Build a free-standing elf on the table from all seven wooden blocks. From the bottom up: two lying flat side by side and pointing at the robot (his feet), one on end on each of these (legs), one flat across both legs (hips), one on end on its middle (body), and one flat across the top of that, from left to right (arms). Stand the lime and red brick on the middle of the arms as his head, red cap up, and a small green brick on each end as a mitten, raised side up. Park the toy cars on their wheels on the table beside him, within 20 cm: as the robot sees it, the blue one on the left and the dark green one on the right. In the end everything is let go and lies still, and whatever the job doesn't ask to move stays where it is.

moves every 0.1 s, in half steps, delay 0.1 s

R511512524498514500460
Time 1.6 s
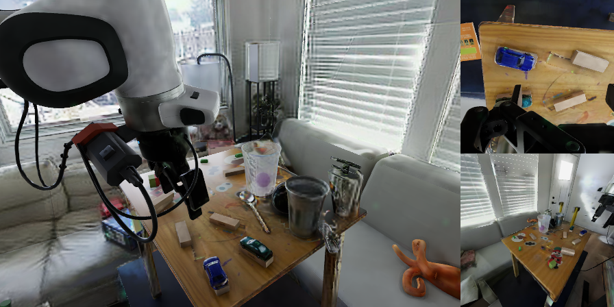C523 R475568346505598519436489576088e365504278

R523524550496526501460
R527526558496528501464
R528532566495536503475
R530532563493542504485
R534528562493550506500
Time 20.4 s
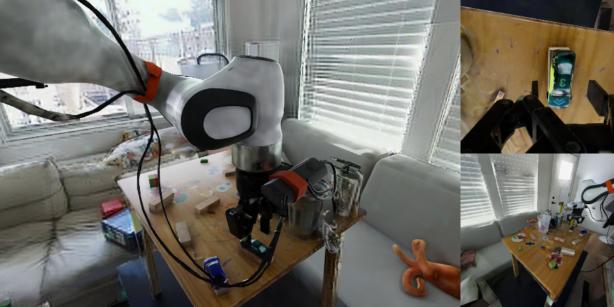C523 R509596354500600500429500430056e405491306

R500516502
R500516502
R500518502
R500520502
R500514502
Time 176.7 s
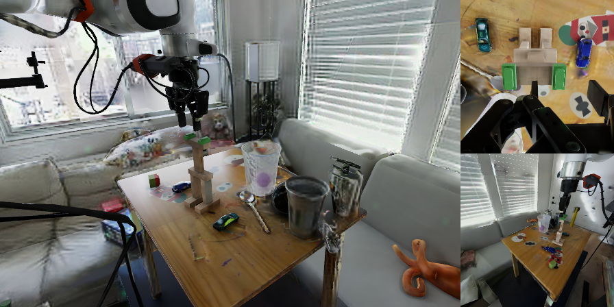C523 R470550411501600502426499568056e396491316

R431464562483516516500
R450482552484512514500
R459508550483512514500
R466528544481516514500
R459542546479518517500
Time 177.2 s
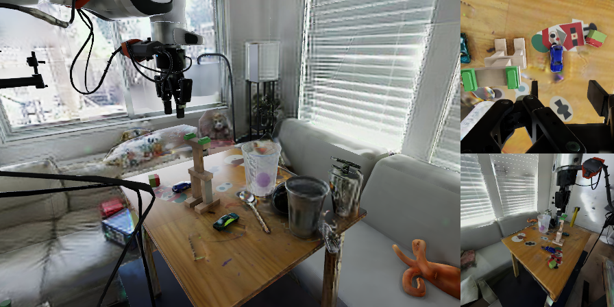C523 R459545421493600497431498572056e402492321

R469532535482514512500
R470540531482514512500
R473548528482514512500
R469558529481516514500
R476546522484514512500
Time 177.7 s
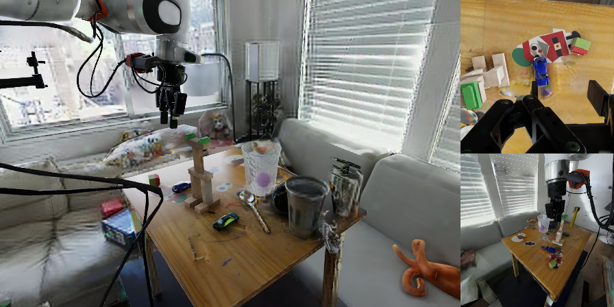C523 R452555428484598490438498578056e410494328

R474554522484514514500
R474558522485516516500
R469566527485518517500
R472552524487514515500
R473558526489514515500
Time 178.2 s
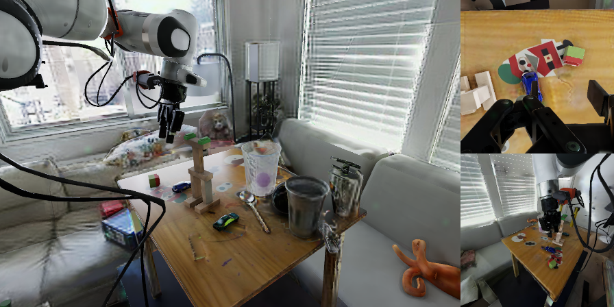C523 R447568432474595484445499583056e416497334

R471564529489516515500
R468568531489518517500
R473558526490514512500
R478556519490514512500
R480548510492512510500
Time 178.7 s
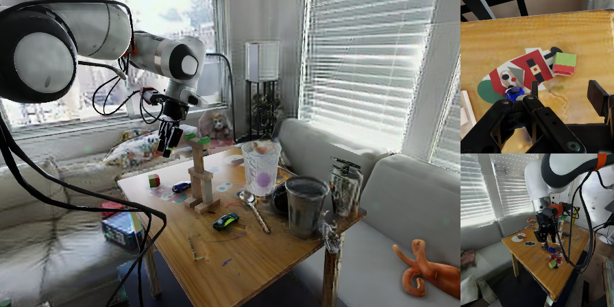C523 R442580436464591481452499587056e422501339

R483542506494512509500
R484536501493510508500
R487532499495510505500
R489526498495508505500
R491522496495508503500
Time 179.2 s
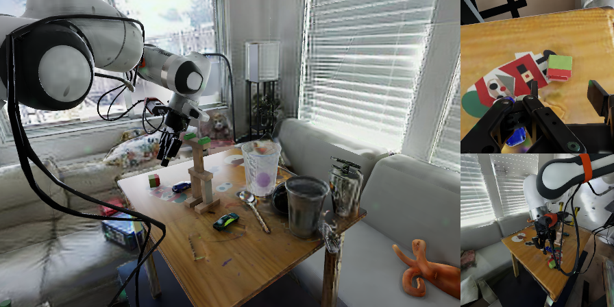C523 R440588438457588480456499590056e425503342

R491520496495508503500
R491520496497508503500
R491520498497506503500
R493514495496506501500
R495510495496504501500
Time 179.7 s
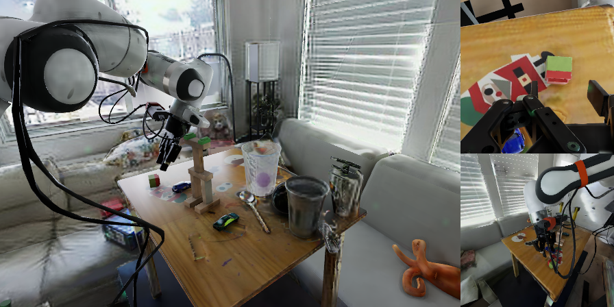C523 R438591438455587480458499591056e426504343

R495504497
R497502497
R497500497
R497500497
R497500497
R497500497
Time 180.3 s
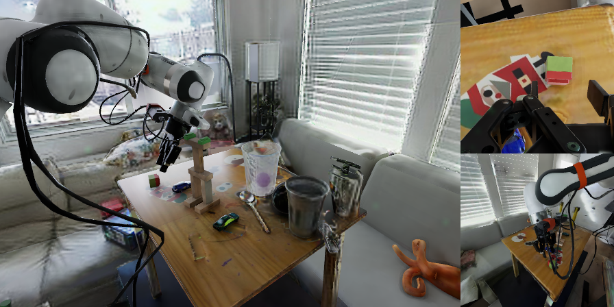C523 R438592438454587480459499591056e427504343

R497500497
R497500497
R499498496
R499498496
R499498496
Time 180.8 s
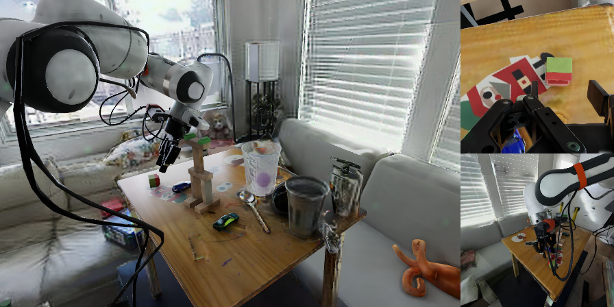C523 R438593438454586480460500592056e426504343

R499498496
R495514495
R492526493500502500500
R491536494
R491538498
R494532499502504498500
R494526501
R497518503
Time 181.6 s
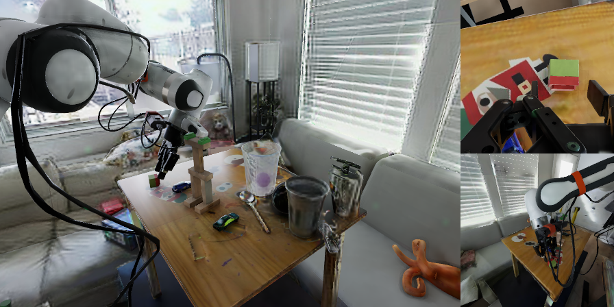C523 R436598436453586479461501592056e426504343

R497516503
R497516503
R496518501
R496516501
R498512502
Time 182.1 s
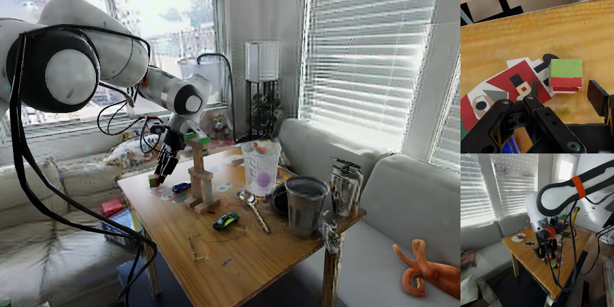C523 R435601436453586480462501592056e426504343

R499506504
R501502504
R501502504
R501502504
hold
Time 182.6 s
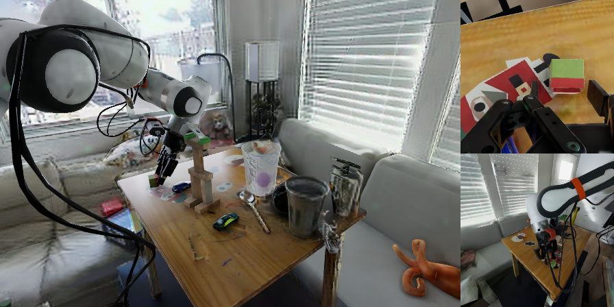C523 R435602436453586480462501592056e426504343

hold
hold
hold
hold
hold
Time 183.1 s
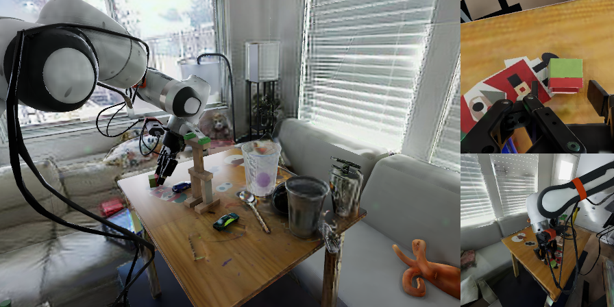C523 R435602436454587481462500593056e426504343

hold
R500500502500500502460
R500500502500500502460
R500500502500498500460
R500500500500498500460
R500500500500498500468
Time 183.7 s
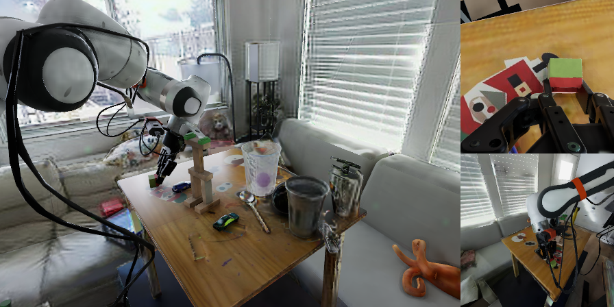C523 R435602436454587481462500593032e426504343

R500500500500498500468
R502500500500498500468
hold
hold
hold
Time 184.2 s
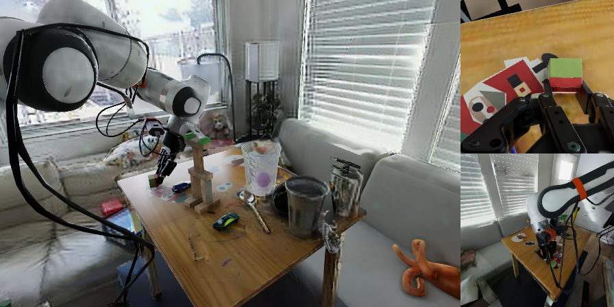C523 R435602436454587481462500592031e425504343

hold
R502476500
R504450499
R509428494504510489490
R516412488507520476490
R520406479509528467490
R522410471510534461490
R525420462511536457490
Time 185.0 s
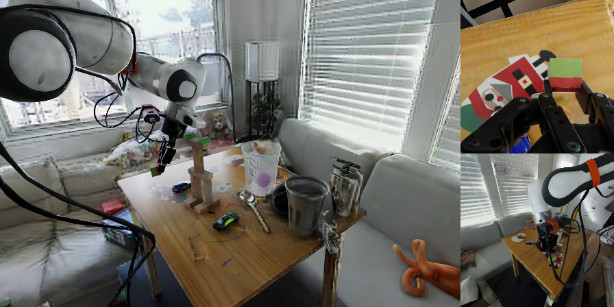C523 R438590437462591487468499595031e420500338

R528428457508538453490
R533434454506538452490
R537438453504538452490
R538438457504538452490
R538440459502536453490
